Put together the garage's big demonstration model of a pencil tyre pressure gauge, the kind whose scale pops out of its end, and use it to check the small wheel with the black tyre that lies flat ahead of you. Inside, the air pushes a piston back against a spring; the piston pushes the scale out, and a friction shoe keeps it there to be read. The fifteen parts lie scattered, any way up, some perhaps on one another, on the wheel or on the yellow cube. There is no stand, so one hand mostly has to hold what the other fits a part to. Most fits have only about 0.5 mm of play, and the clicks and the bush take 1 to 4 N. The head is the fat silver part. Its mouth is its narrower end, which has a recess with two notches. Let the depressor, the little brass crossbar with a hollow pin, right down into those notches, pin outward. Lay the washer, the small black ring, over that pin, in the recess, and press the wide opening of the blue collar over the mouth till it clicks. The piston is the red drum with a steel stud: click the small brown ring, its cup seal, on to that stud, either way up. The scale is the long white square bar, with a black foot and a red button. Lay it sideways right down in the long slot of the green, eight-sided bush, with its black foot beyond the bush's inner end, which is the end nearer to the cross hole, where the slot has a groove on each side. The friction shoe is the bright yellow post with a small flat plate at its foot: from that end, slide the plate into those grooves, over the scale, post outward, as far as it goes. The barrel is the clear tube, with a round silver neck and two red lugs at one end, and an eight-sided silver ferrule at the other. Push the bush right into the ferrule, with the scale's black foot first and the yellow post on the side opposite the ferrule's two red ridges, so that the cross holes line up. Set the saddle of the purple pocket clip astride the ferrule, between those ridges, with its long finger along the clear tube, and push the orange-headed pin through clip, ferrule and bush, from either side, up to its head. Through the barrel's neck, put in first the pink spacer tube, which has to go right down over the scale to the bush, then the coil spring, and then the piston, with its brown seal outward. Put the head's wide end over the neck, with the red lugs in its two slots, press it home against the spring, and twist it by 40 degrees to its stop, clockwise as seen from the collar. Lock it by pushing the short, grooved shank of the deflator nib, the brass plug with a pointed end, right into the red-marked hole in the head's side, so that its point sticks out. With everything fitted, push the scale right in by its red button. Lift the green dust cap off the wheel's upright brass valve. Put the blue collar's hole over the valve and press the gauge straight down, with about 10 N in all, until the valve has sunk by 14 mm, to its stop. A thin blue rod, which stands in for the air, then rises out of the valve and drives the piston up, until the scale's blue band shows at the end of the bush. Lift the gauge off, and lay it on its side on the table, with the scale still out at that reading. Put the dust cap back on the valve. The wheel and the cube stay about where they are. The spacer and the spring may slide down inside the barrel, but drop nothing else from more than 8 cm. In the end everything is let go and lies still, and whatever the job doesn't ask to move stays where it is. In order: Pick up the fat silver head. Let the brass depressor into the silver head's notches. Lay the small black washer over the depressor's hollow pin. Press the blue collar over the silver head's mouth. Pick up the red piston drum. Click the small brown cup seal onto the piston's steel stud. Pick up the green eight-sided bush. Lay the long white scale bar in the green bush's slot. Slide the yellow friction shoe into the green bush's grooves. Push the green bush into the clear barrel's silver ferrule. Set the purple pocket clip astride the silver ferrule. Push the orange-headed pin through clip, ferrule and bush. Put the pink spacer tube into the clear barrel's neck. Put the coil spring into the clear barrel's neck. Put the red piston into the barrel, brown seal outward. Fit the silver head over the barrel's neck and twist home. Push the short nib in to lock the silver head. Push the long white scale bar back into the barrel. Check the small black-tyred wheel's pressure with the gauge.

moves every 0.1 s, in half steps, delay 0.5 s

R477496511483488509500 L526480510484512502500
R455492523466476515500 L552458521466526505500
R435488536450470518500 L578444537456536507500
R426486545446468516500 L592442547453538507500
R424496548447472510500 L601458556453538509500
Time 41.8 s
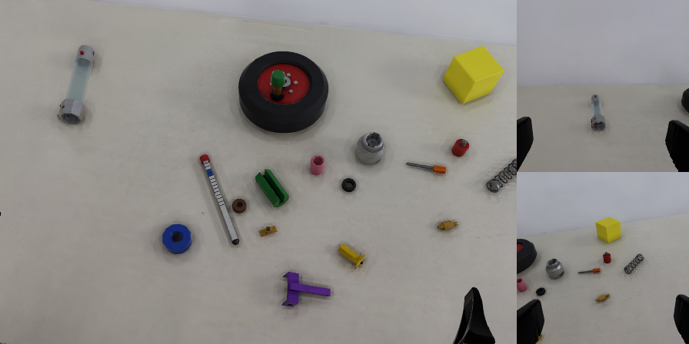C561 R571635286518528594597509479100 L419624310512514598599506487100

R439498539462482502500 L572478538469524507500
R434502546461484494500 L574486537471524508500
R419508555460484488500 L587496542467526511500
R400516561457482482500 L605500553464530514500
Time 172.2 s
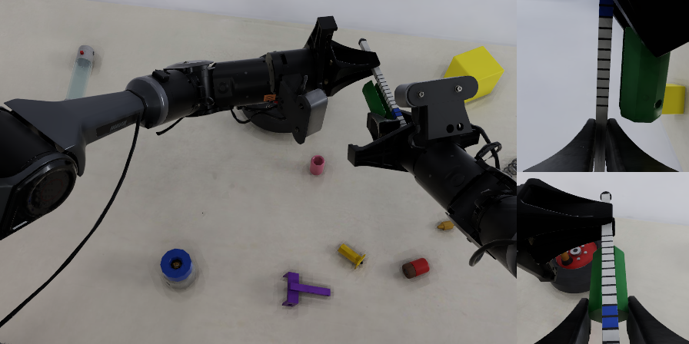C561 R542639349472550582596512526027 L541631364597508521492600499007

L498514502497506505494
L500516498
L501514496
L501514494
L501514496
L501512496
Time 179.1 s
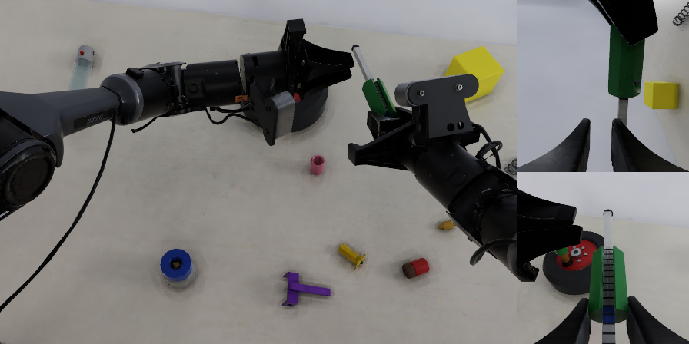C561 R542638349472549582596512526027 L533632363598506519494600500015

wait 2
R516486510497514507490 L480462489510500499500
R534472521494526513490 L462422475522500497500
R538466525494530515490 L444390476532492497500
R534460525498528514490 L437376481538488498500
R522470515501516506490 L428386507537472505505
R514476510502508502490 L420402530534460511505
R509480507 L416434563523446519505
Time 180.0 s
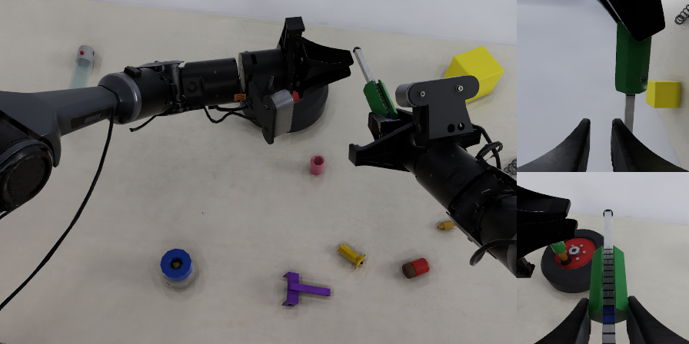C561 R543639349474551582597513523027 L531629363598505519494600502015

R505480507 L413460582513436522500
R505480507506500497490 L420500589498434525500
R505480507506500497490 L424530588485434524500
R505484505 L436568574470440527500
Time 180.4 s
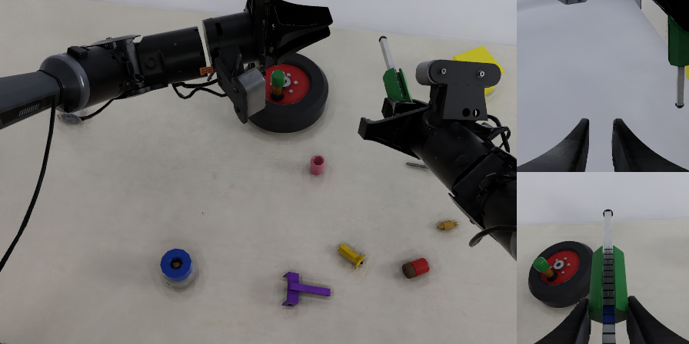C561 R548636352482553583597521508027 L520605363595499531494597524019

R505490503 L446592561459446526500
R504496501 L467608533451456525506
L480624515445462524506
L497644490439472525500
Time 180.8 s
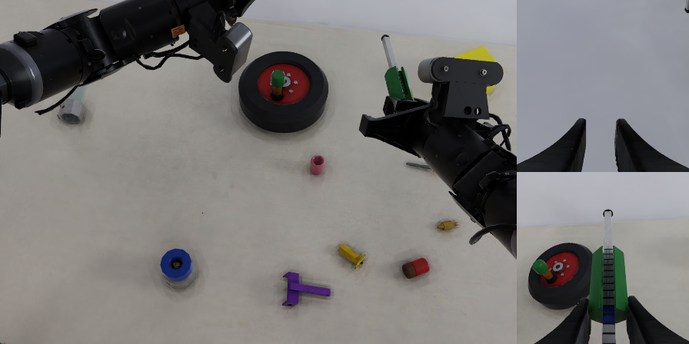C561 R548636352482552583597521508027 L508599375581505559478594524021

L508654473437478524500
L521652450435486522500
L531646435434492518500
L540634419436500516500
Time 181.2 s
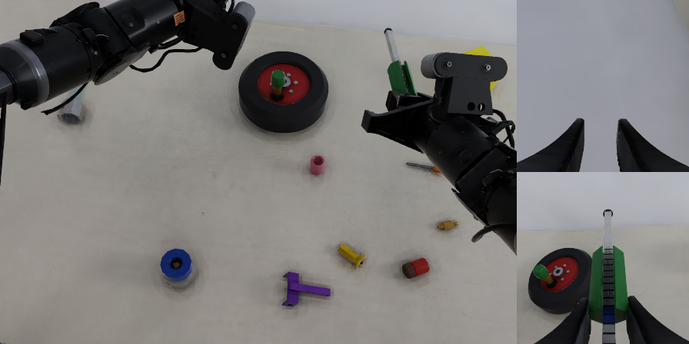C561 R548634352482551584598521508027 L498614386555532577462592489026

L545624408437504513500
L551612397437508511505
L556604388439510511505
L559594380439514509500
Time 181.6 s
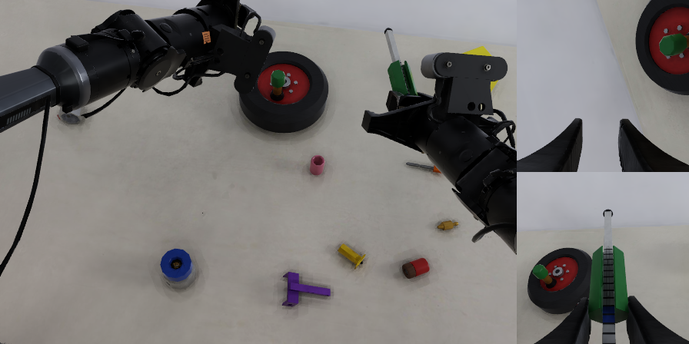C561 R548634352482551584598520508027 L499637380542562566457578454027

L562586373441516509500
L563574369440518507500
L565564365442520505500
L564550359442522503500
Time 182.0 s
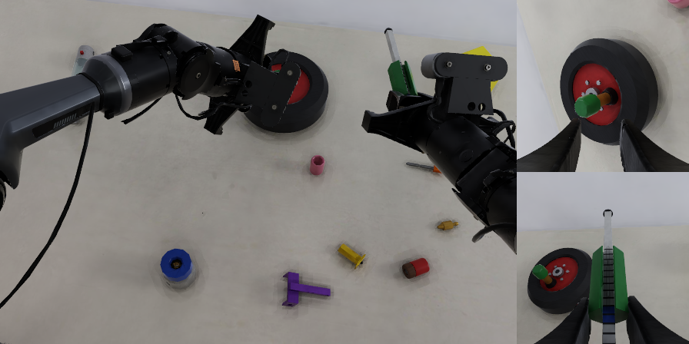C561 R548634352482551584598520508027 L507654366539582541454556431031

L564542357441524501500
L563528353441528499500
L563518351441530497500
L538510391460524500500
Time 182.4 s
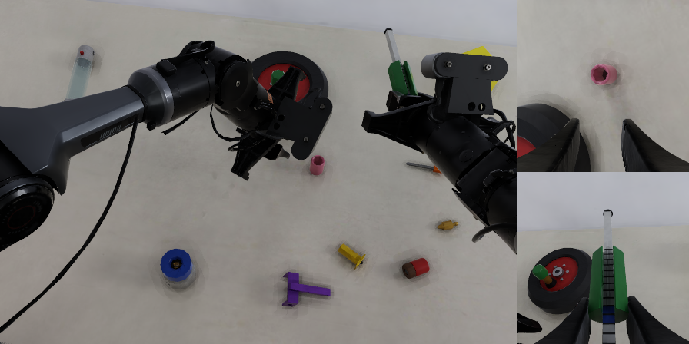C561 R548634352482551584598520508027 L517665348540591510449531420031

L516508433478518501500
L499508468490510503500
L495508482496508503500
L494510485496508503500
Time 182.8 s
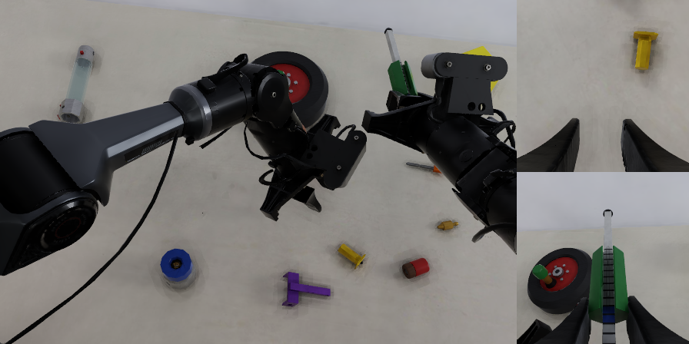C561 R548634352482551584598520508027 L528669327542588479442508419031

L494510485496506503500
L494508487496506503500
L497506490
L497506492
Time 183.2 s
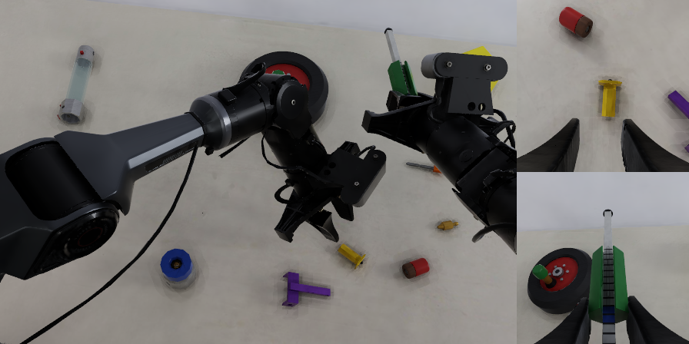C561 R548634352482551584598520508027 L531669321542586470438502421031

L499502496
hold
hold
L504504497
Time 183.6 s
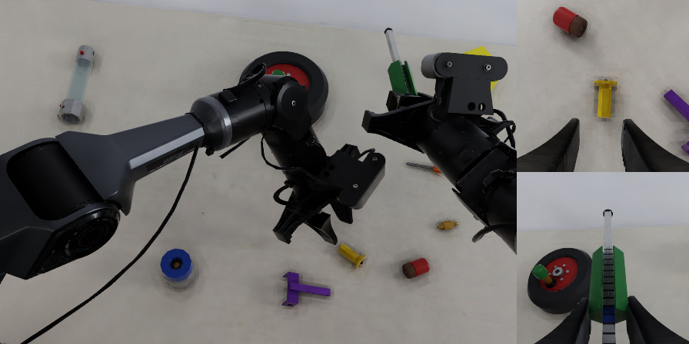C561 R548634352482551584598520508027 L530669319540586467436501423031

L507510495
L509514495
L509516495
L512514498
L514514500504500497500
L512516500
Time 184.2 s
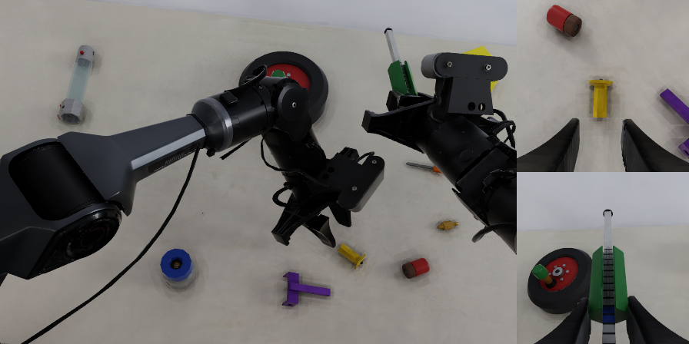C561 R548634352482551584598520508027 L530670319540586467436500423031

L514516502
L514514502
L514514502502500498500
L514514502
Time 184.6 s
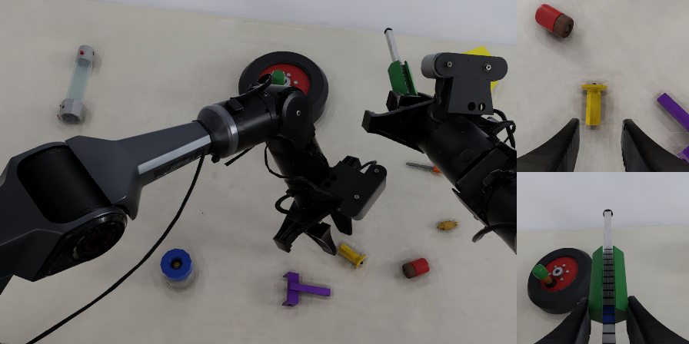C561 R548634352482551584598520508027 L531673317538585465435498424031

L514514502
L513510504
L513510504
L513510504
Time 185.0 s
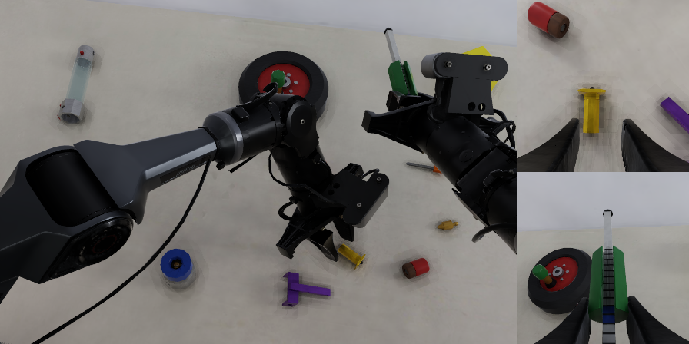C561 R548634352482551584598520508027 L532676315538586465434498425031

L513508506
L511510506
L509510507
L509510507
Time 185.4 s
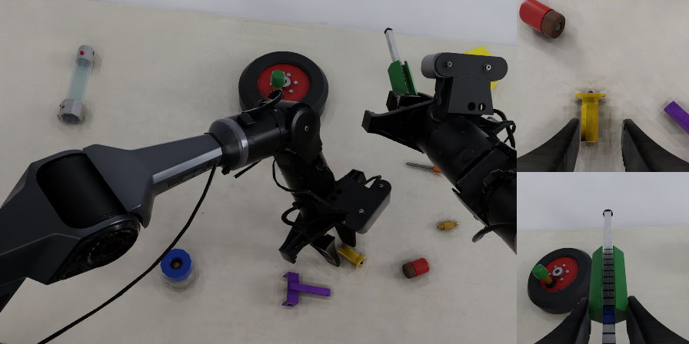C561 R548634352482551584598520508027 L533678314537585464433497425031

L509512507
L507514505
L507514505
L505512505
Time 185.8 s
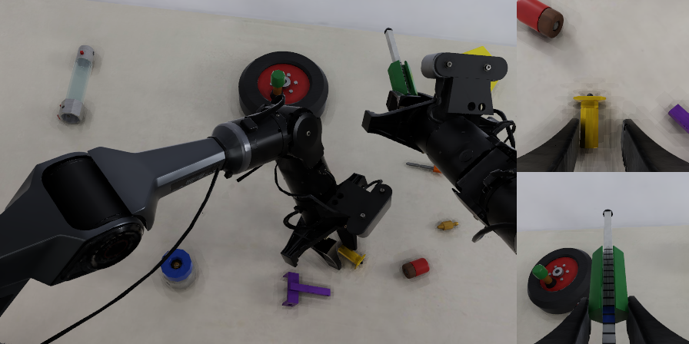C561 R548634352482551584598520508027 L534680314537585464433498425031

L505510505
L503512506
L503512506
L503512506
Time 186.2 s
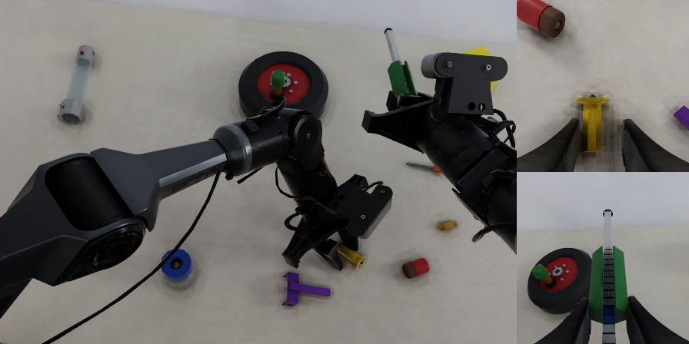C561 R548634352482551584598520508027 L534680314538585464433498425031

L500500500500500500500
hold
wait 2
L501496508502498500469
L502492514506496499469
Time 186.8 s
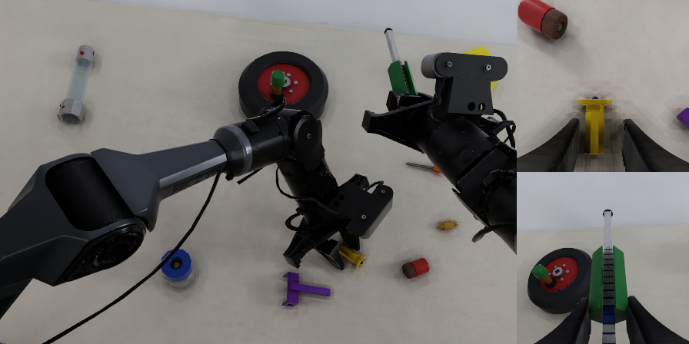C561 R548634352482551584598520508027 L535680314539585464434499425031

L500492512504498499483
L500494510504498499489
L500492510504498501489
L499494508504498501489
L499492508
L499492508
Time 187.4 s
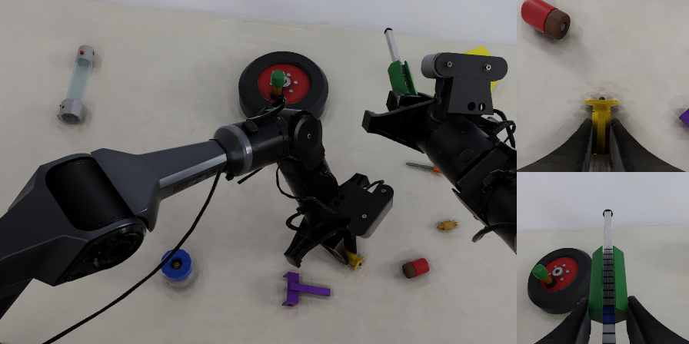C561 R548634352482551584598520508027 L535680315539585465434500425012

L499494508
L499494508
L499494506
L499494506
L501496504
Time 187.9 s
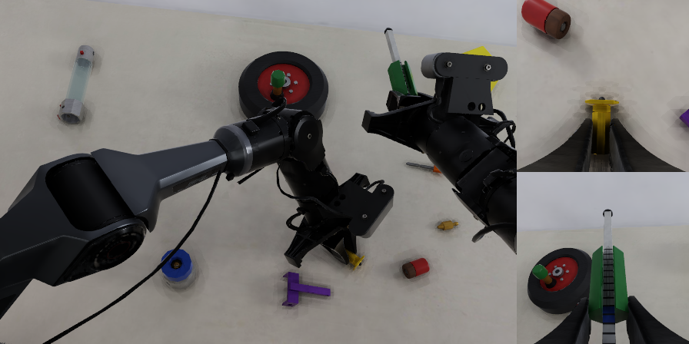C561 R548634352482551584598520508027 L535680315539585465434499425012

L500496502
L500496500
L500496500
L502496500
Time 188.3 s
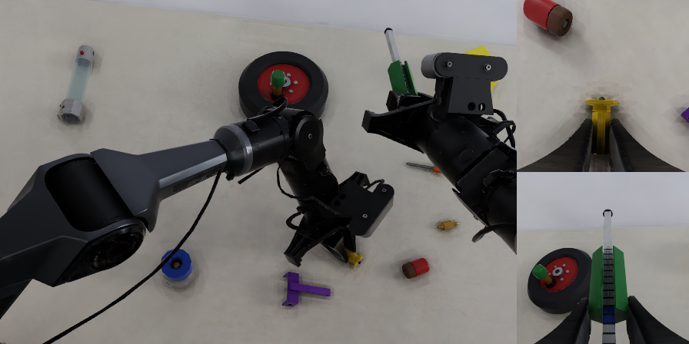C561 R548634352482551584598520508027 L535680316538586467434500425012

hold
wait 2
R477470481509488493490 L497470509502500498490
R456440462518476487490 L495440519504498497490
R439422442526468482490 L483436561516490498490
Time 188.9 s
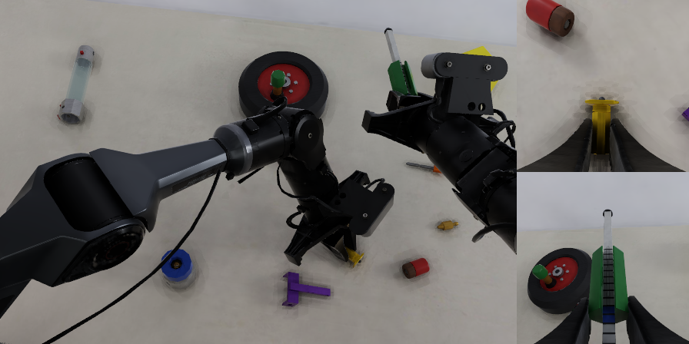C561 R548634352482551584598520508027 L535680316539586467434501425012

R427420432529462479490 L470448597524486498490
R422428427529460479490 L456464626532482499490
R422432423529460479490 L448472637538480498490
R423440415529458479490 L446466640542480498490
R424446410529458479490 L443460636542482500490
R425456404530458481490 L440450626543484502490
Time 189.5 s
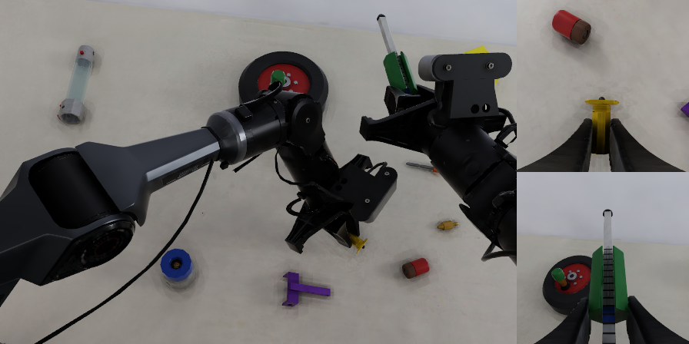C561 R543622346476542588597511522027 L534671323542587474437507423012

R424462400530458481490 L435444621543484502490
R428472396530456481490 L432432613545484501490
R429478393528456482490 L431426609547486501490
R433490389526456482490 L430416599547488503490
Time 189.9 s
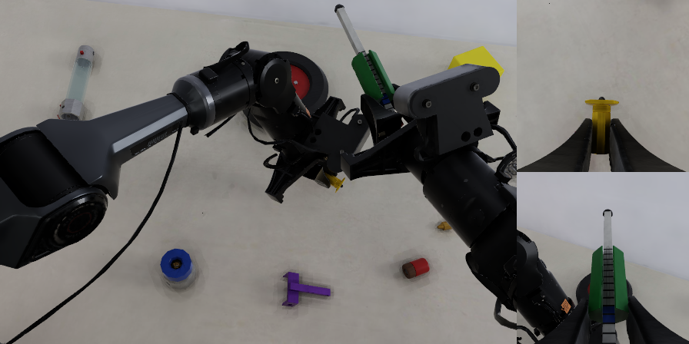C561 R531610333461530587591495542027 L526665345545590498446525420012

R434498384526454482490 L431408591547488505490
R438512384524454482490 L429398579549490505490
R442520383522454483490 L430392571550492507490
R446532383518454483490 L432384557550494507490
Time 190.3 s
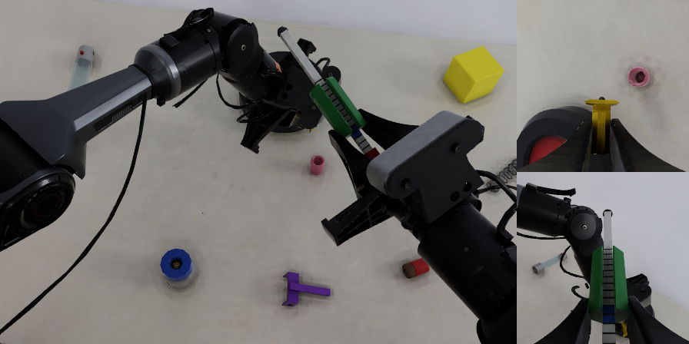C561 R521603317445520581578478559027 L516654364543587524452545424012

R450542384516452483490 L434378546550496509490
R457556387510452482490 L437372528550498509490
R461566391507454481490 L442370515552500510490
R465584400499456478490 L447370494552504512490
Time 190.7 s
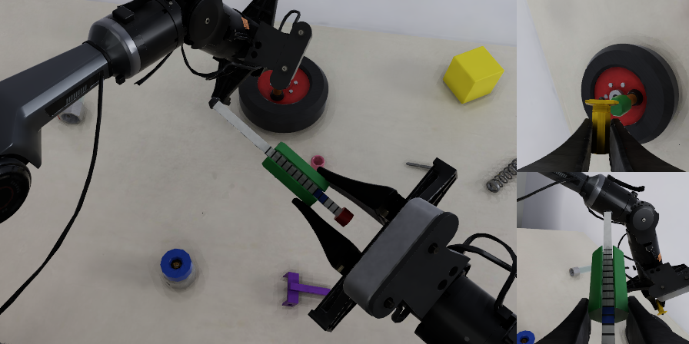C561 R511602298428515568559462571027 L505638378540578548454562437012

R471596411492460475490 L454370479551508515490
R475612441481472470490 L461378453549512519490
R476620459473480468490 L466386434550514523490
R474620504461494467490 L480416404545520528490
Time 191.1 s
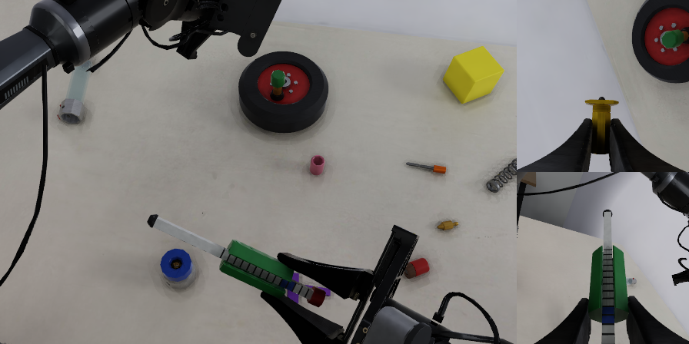C561 R504609280414517549535450579027 L495616383536564568451575455012

R474614540453508469490 L489442384542524534490
R472598573450518479490 L495494373530526538490
R468576586450520491490 L499534375522526541490
R472560599454522503490 L503574384512524543490
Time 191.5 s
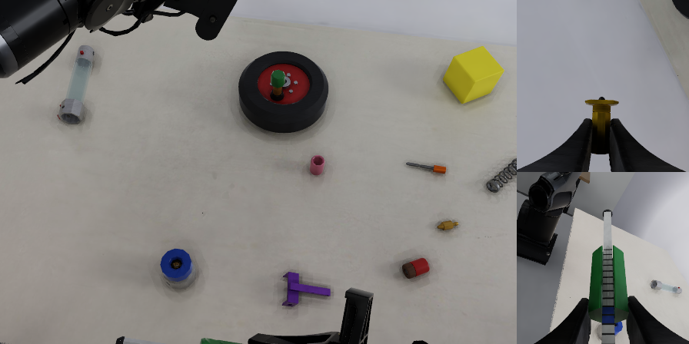C561 R499623267410531529512452587027 L486595378534546582442579479012

R477552605457524510490 L502596394507522544490
R486550607462524516490 L496610406505516544490
R492546610466526519490 L491616412503514544490
R498534583476520518490 L488618417503512544490
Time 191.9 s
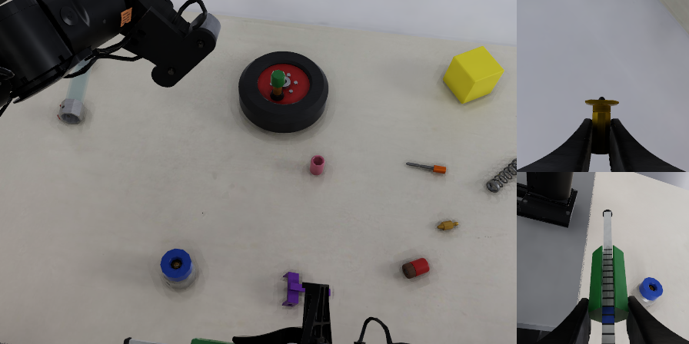C561 R496641277418552525513475596027 L483590358537537585427568503012

R498522557484514515490 L484618419503512544490
R498512527491506509490 L480616420505512544490
R496506511495502507490 L478616420507512545490
R494504503 L477610416511516545490
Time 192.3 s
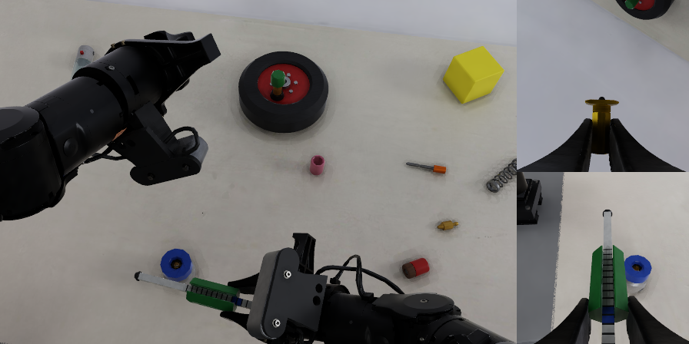C561 R494650295420554525528498596027 L484606340539544581414549514012

R494502503 L477610412513518545490
R496502503 L482596422514516538490
R496502501 L490580435515514532490
R496502501 L495546464513508520490
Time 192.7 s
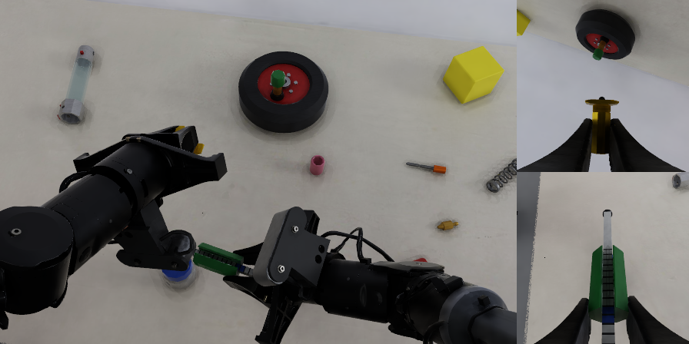C561 R494653301419552526534505594027 L482623327535552578407531522012

L494522487510504513490
L492508501507500507490
L492506503505500507490
L492506503505500507490
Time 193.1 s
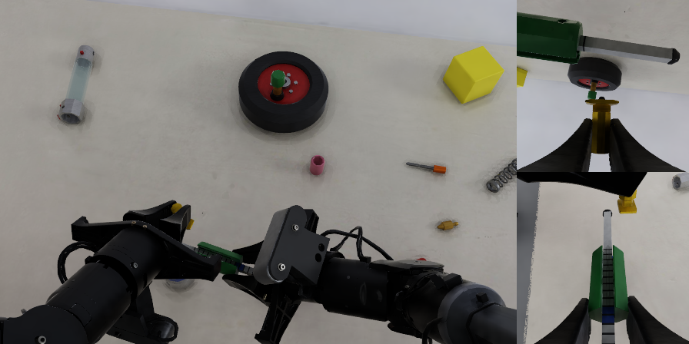C561 R494653302418551526534506594027 L480639312532555577406510533012

L492506503505500507490
L494506503505500507490
L496504503
hold
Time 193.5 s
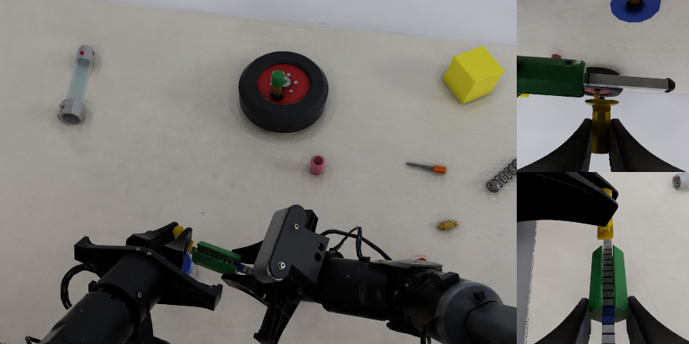C561 R494653302418551526534507594027 L480643309532555577406505535012

hold
hold
hold
L504506499
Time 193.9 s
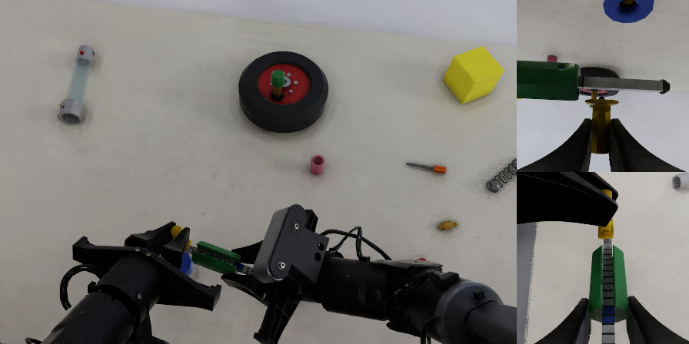C561 R494653302418551526534507594027 L479643309530554579406502535012

L506510499
L510514497
L508508497
L504504499
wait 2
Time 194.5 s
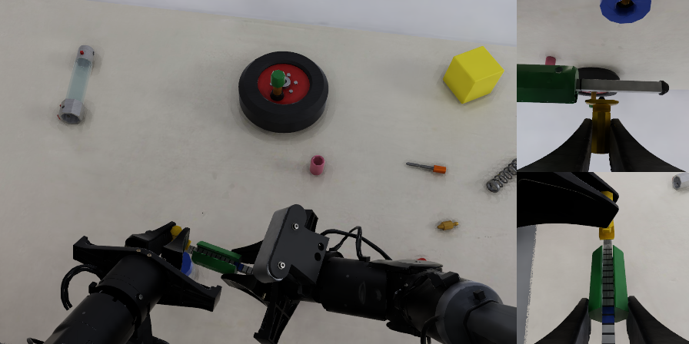C561 R494653302418551526534507594027 L479644309530554579406500535012

hold
hold
hold
L502498500500496500490
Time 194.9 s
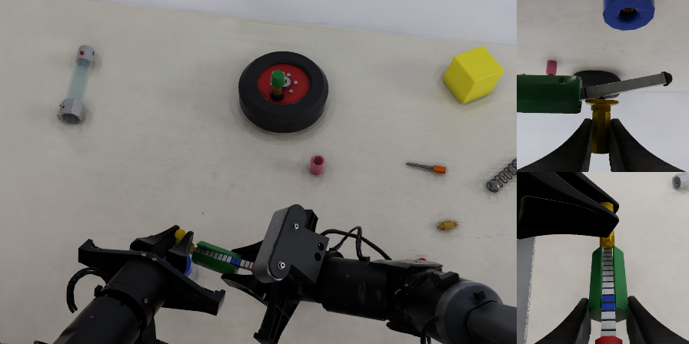C561 R494653302418551526534507594027 L480645309530554579407500536012

hold
L506498497
L512496496
L513498494
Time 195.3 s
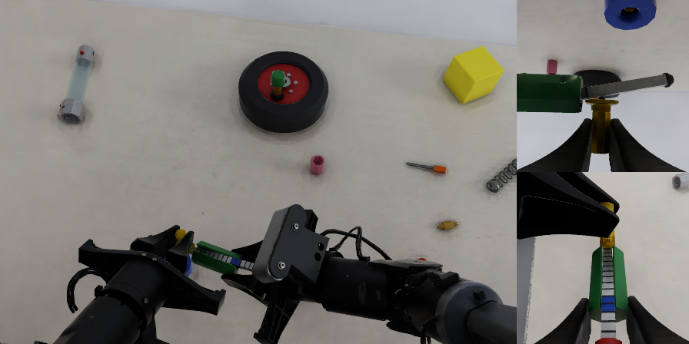C561 R494653302418551526534507594027 L480645309530554579406500535012

L515498494
L511498494
L509500495
L509498495
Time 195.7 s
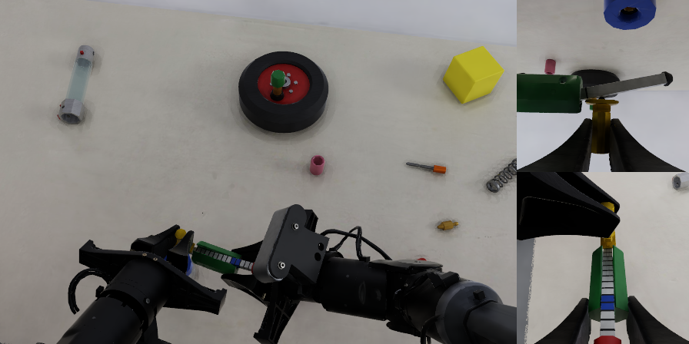C561 R494653302418551526534507594027 L480645309529553579406500534012

L509498495
L509498495
L509500495
L509500495
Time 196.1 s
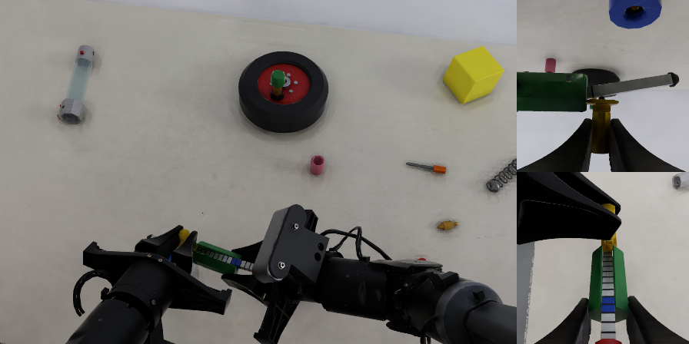C561 R494653302418551526534507594027 L481645309528553580406499533012

L509500495
L507498495
hold
hold
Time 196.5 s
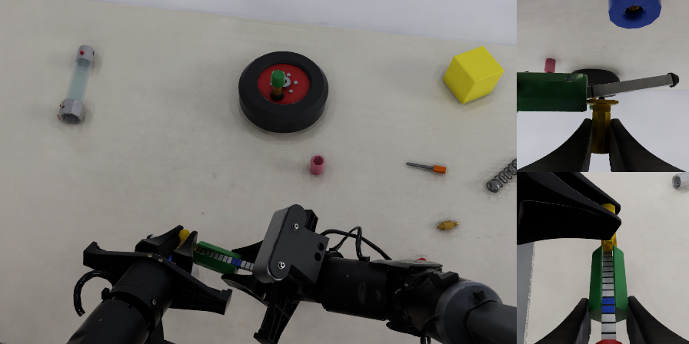C561 R494653302418551526534507594027 L481645309527553580406499533012

hold
hold
hold
L504502497
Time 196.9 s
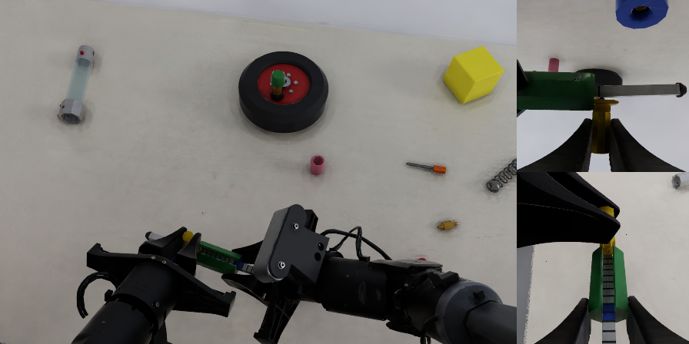C561 R494653302418551526534507594027 L482645308528553580406500534012

L510502497
L512502496
L513500494
L515502494
L514502496
L512502496
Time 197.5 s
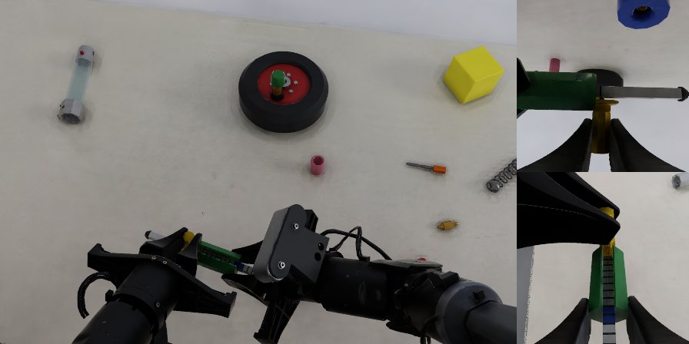C561 R494653302418551526534507594027 L482645308529553579406500534012

L510502497500498502490
L508502497
L508502497
L508504497500498500490
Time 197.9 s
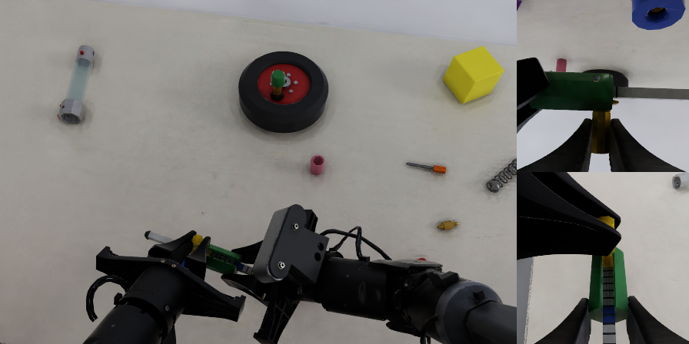C561 R494653302418551526534507594027 L486645307530554579406501535012

L506504499
L508504497
L510504497
L510504497
